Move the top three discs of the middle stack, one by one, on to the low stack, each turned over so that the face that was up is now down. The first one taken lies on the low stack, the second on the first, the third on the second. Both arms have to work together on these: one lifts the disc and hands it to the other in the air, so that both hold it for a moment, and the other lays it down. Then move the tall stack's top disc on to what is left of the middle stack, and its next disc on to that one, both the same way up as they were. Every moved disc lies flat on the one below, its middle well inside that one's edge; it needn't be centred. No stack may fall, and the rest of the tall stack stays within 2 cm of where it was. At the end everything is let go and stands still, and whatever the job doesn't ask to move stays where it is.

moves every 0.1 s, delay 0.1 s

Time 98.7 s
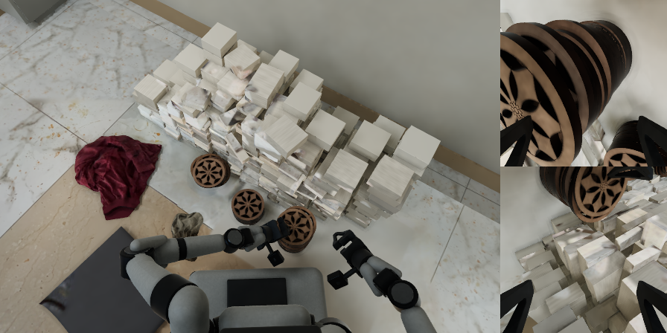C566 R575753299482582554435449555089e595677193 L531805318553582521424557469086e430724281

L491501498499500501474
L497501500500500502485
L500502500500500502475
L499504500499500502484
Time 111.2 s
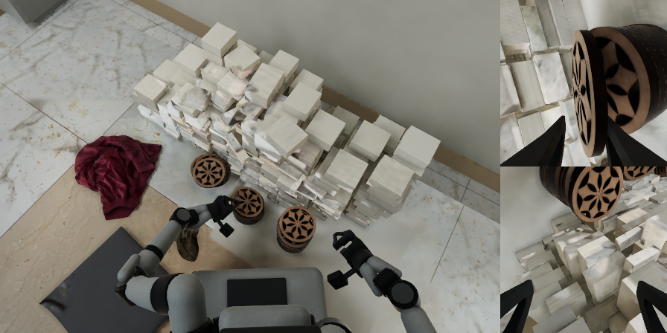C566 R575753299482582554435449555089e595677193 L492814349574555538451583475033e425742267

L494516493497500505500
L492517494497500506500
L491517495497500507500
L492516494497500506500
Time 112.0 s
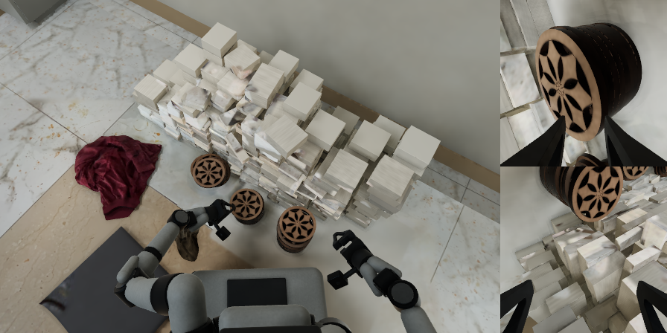C566 R575753299482582554435449555089e595677193 L486821346567565535442576470033e424742266

L494493494
L494489496
L492492497
L495491498
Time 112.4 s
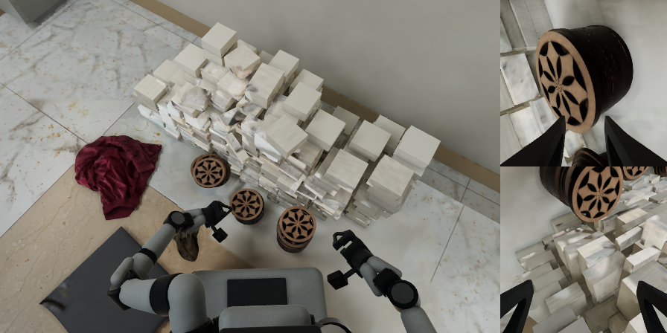C566 R575753299482582554435449555089e595677193 L484819344567566534441575470033e421739264

L498488499
L500486499
L499486499
L498487499
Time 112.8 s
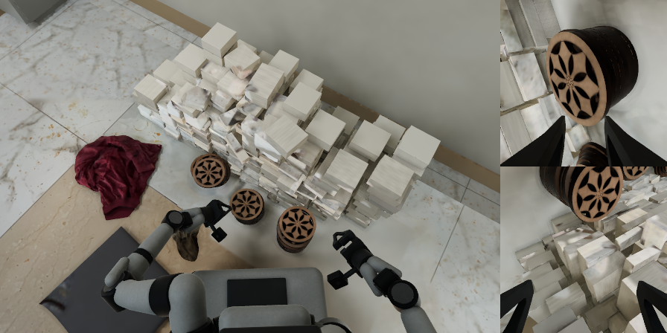C566 R575753299482582554435449555089e595677193 L484813343567566534441575470033e418736263

L499487498
L499487498
L499491499
L500492498499500501540
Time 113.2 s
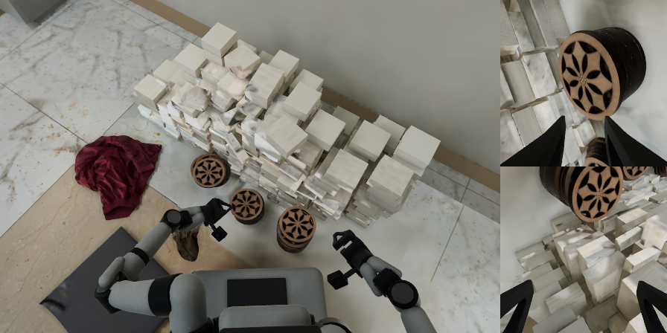C566 R575753299482582554435449555089e595677193 L485808343567566534441575470033e416732262

L503491496499500502540
L505488495499500502540
L504487496499500501523
L503489496499500501512
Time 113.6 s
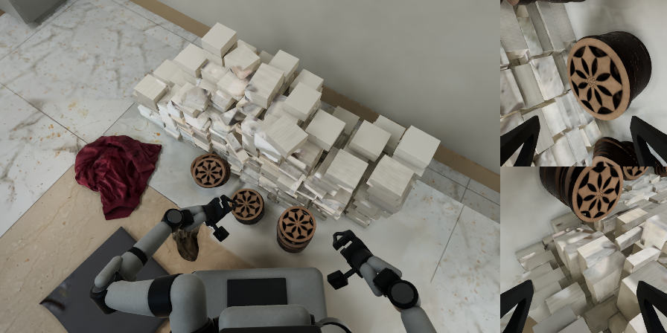C566 R575753299482582554435449555089e595677193 L487803341566567533440574470082e414729262

L504489496
L505489496499499502500
L504489496
L502493497
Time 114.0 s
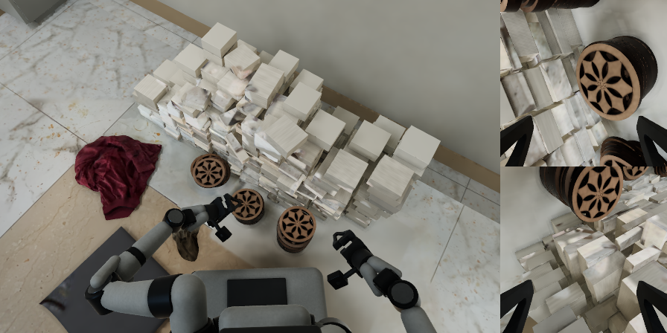C566 R575753299482582554435449555089e595677193 L489798340565568533439573470089e413726262

L503495496499500502500
L506495494498500502500e499491502
L510492493
L509491495499500502500
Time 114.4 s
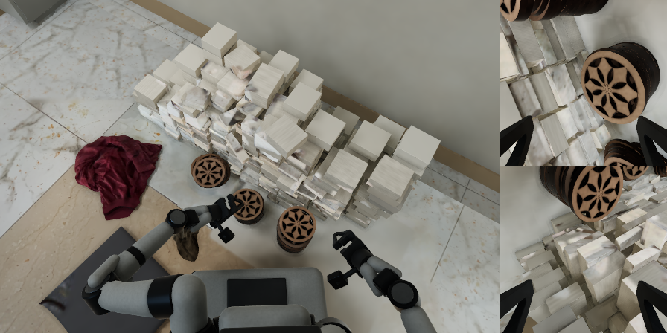C566 R575753299482582554435449555089e595677193 L492795338565570531437572470089e412723262

L508493494499500503500
L509493493
L508493493498499502500
L508494493498499502500
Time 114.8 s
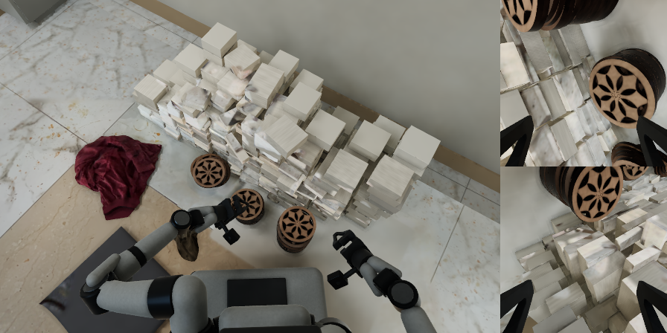C566 R575753299482582554435449555089e595677193 L496792336563571530435570470089e412721262

L506496495
L507498495499500502500
L508500493498500503500
L512498491
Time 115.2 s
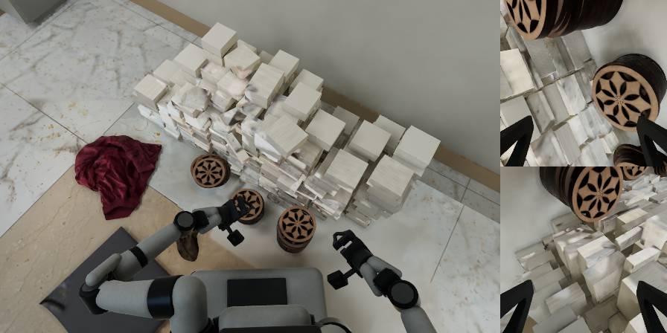C566 R575753299482582554435449555089e595677193 L499790334561573530434568469089e412721262

L512498492499500502500
L513499492
L513499493499500502500
L513499492498501502500
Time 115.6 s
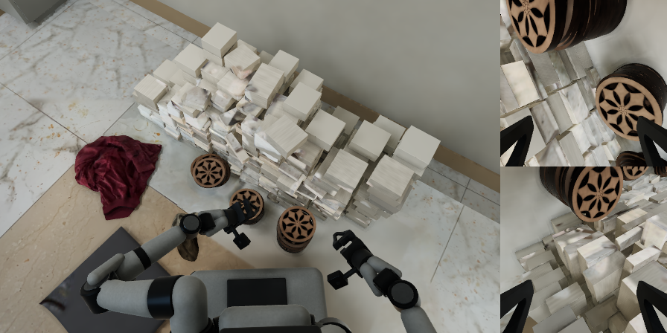C566 R575753299482582554435449555089e595677193 L504789331560575528432567468089e412721262

L511499493
L511499494499500502500
L511500492499500503500
L513499491
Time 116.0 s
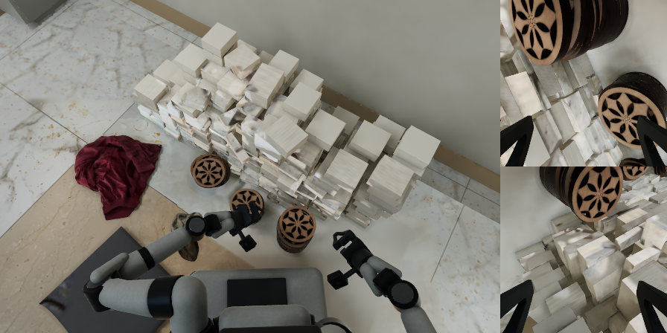C566 R575753299482582554435449555089e595677193 L509788328559576526431565468089e414723263

L513500493499501502500
L512501493499501503500
L513500492
L513499492499500502500e505498507
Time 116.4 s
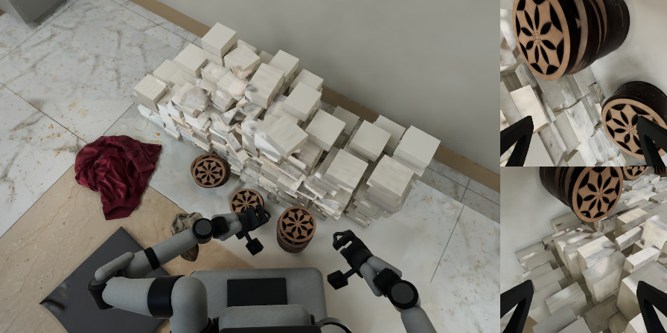C566 R575753299482582554435449555089e595677193 L514788325557578525429562468089e415724265

L511500493499500503500e505497508
L511499496
L511501496500500502500
L513503492499501502500
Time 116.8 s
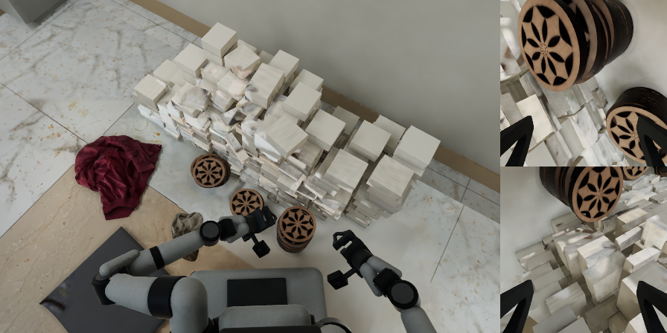C566 R575753299482582554435449555089e595677193 L519787323556580524427561468089e417725267

L513502492499501502500
L512501494
L511502493499500502500
L510502494e507499508
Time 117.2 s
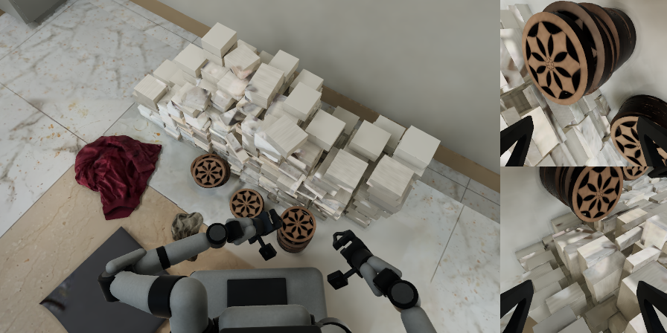C566 R575753299482582554435449555089e595677193 L524788321554581523426559469089e419727269

L509502494499500502500e506498508
L506502500
L504505502
L503507501
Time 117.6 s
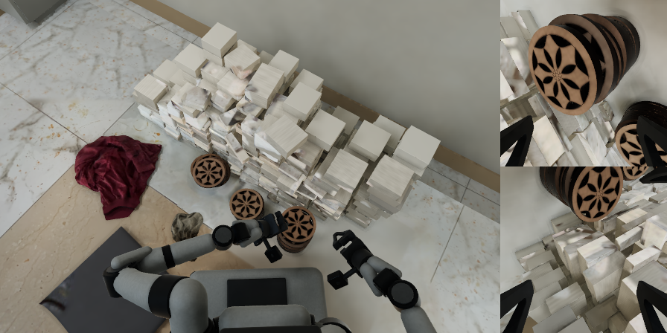C566 R575753299482582554435449555089e595677193 L528787319554581522425558469089e421728271

L504508499
L503508499
L503507499499500502500
L502508498
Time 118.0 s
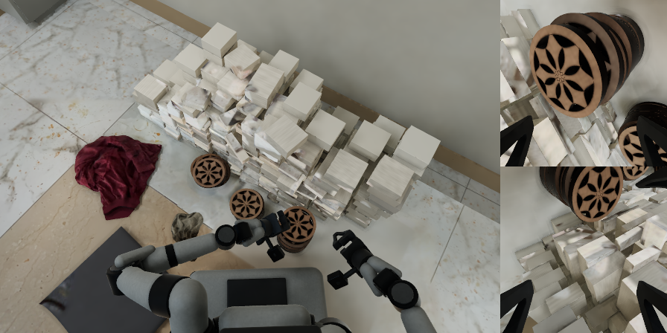C566 R575753299482582554435449555089e595677193 L530788320554581523425558469089e423729272

L503508498
L502508498
L502508498
L503508498
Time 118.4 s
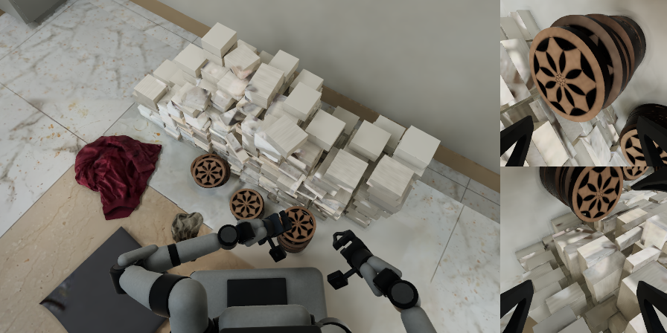C566 R575753299482582554435449555089e595677193 L532789320553582522424558470089e424731273

L501507498
L501507498
L501508499
L501510499
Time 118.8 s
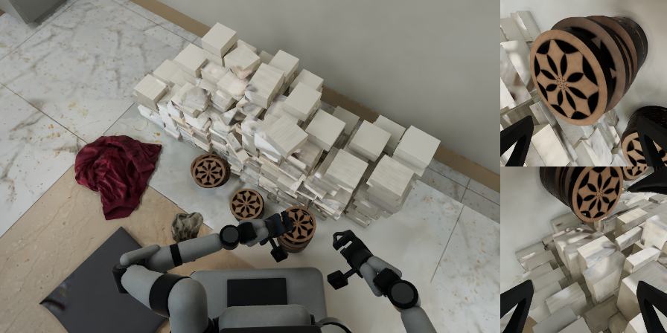C566 R575753299482582554435449555089e595677193 L533790320553582522424558470089e425732274

L500509499
L499507499
L499505498
L499505498
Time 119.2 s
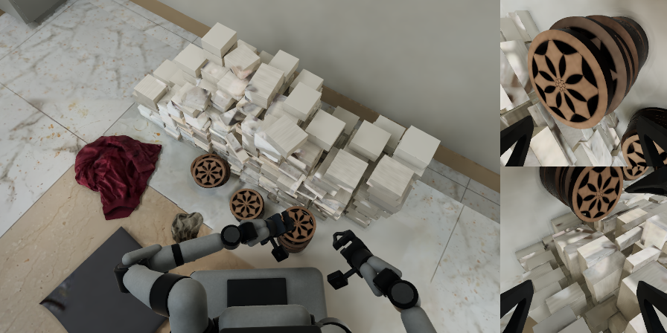C566 R575753299482582554435449555089e595677193 L534791320553582522424558469089e426733274

L499505498
L499505498
L498504499
L499502500
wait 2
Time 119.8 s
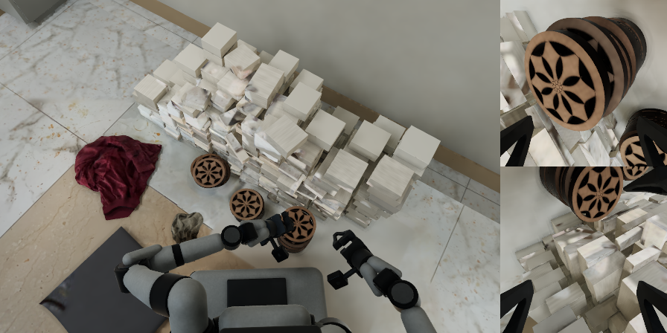C566 R575753299482582554435449555089e595677193 L534792320552582522424557469089e426733274

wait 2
L501506501
L503511502499500501500
L504511501
L505510501
L505511501
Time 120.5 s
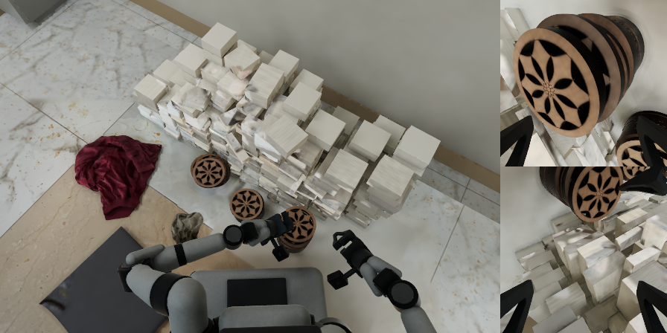C566 R575753299482582554435449555089e595677193 L534796321551583522423555467089e428735274

L505514501
L506512501
L506511501
L505512501
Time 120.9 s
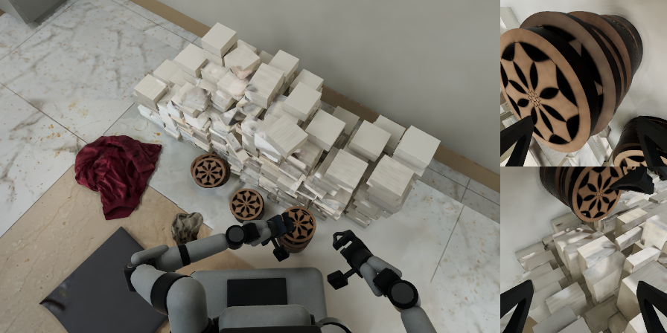C566 R575753299482582554435449555089e595677193 L535802322550584521423554467089e430738275

L504512500
L503510500
L502506499
L500504498
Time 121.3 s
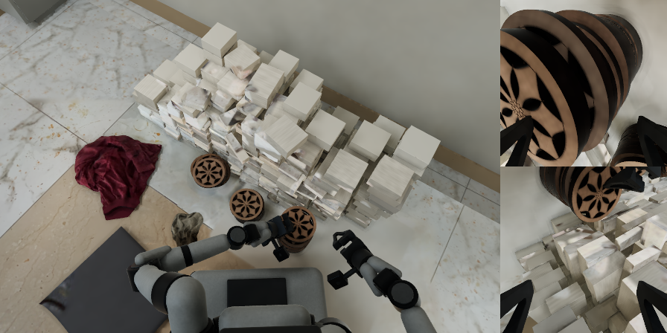C566 R575753299482582554435449555089e595677193 L536807322551583521423555467089e432740274

L493504496
L488504494
L485504492
L484503492
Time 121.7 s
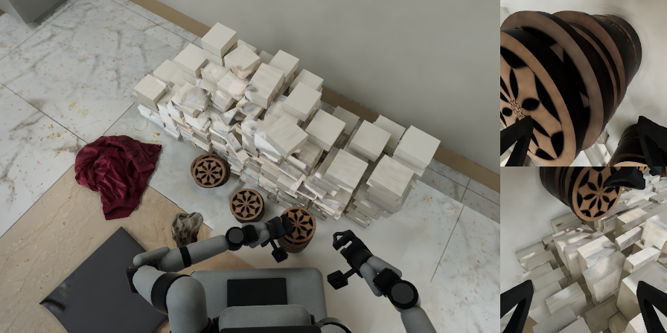C566 R575753299482582554435449555089e595677193 L534807321552583522424556468090e431739274

L484502492499501501483
L485501493499501501483
L492501496499501501474
L497502499499500501484
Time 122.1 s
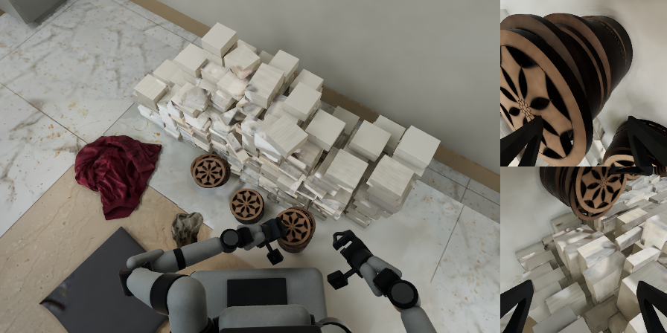C566 R575753299482582554435449555089e595677193 L531806320553582522424557469069e428737272

L499503499499500502475
L498505500498500502484
L495501498498500503460
L491497498498500503460
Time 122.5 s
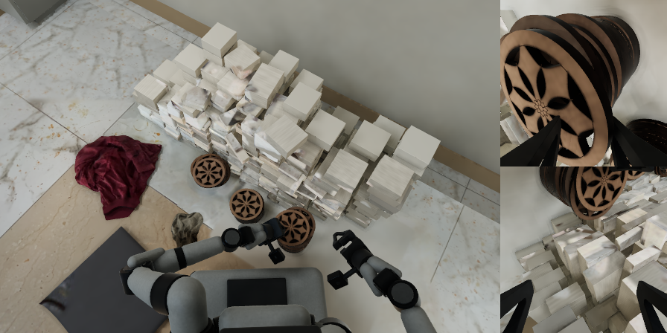C566 R575753299482582554435449555089e595677193 L533804320554581523424558470040e428737273

L490493497498500503462
L489493497498499503465
L489498498498499503468
L491498499498499503470
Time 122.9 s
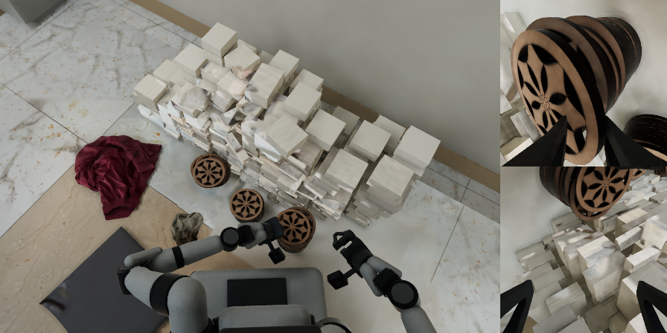C566 R575753299482582554435449555089e595677193 L532799320554581522424558471029e427735273

L492495499498499503472
L493490499498500502472
L494489500499500502473
L494488501499499502475
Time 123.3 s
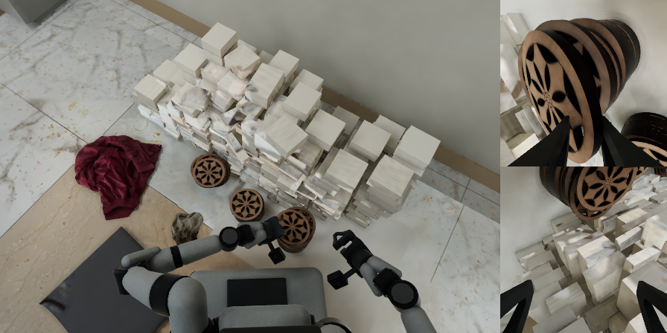C566 R575753299482582554435449555089e595677193 L532795319553582521424557470025e425733273

L495490501499499502477
L497490502499500502478
L499490503499500502480
L502487503499499501480
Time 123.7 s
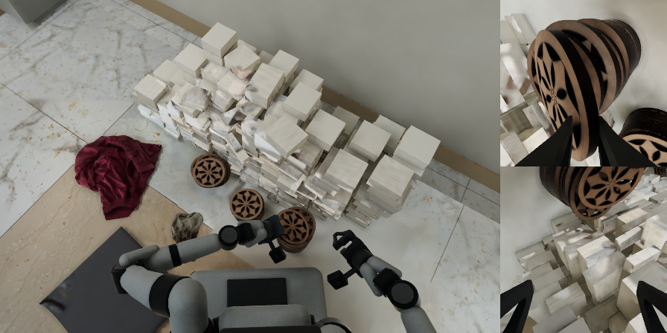C566 R575753299482582554435449555089e595677193 L532791319552583521423556469020e425731273

L504486504500499501481
L504486504500500500482e502491507
L505485504500500500483e502490508
L503489503500500500484
